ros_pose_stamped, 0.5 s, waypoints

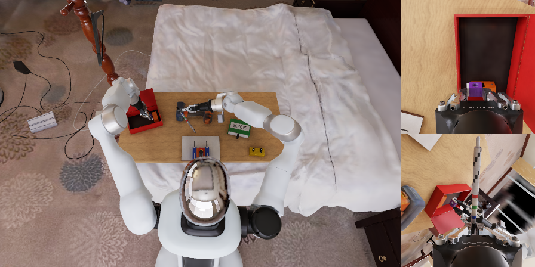R 590 153 335, 3 95 -33, -66 26 70, 10. L 627 338 205, 11 -28 -95, 91 41 -2, 30. Camera -168 6 1376, 51 2 -86, 5 -100 1
right_pose: {position: {x: 0.5898, y: 0.1535, z: 0.3348}, orientation: {x: -0.281, y: 0.764, z: 0.539, w: 0.217}}
right_gripper: {position: 0.0099}
left_pose: {position: {x: 0.6270, y: 0.3384, z: 0.2051}, orientation: {x: 0.537, y: 0.830, z: -0.089, w: 0.122}}
left_gripper: {position: 0.0304}

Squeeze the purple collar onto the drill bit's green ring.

right_pose: {position: {x: 0.6686, y: 0.1601, z: 0.4171}, orientation: {x: -0.217, y: 0.655, z: 0.643, w: 0.332}}
right_gripper: {position: 0.0000}
left_pose: {position: {x: 0.6040, y: 0.2594, z: 0.2463}, orientation: {x: 0.381, y: 0.841, z: -0.264, w: 0.277}}
left_gripper: {position: 0.0000}
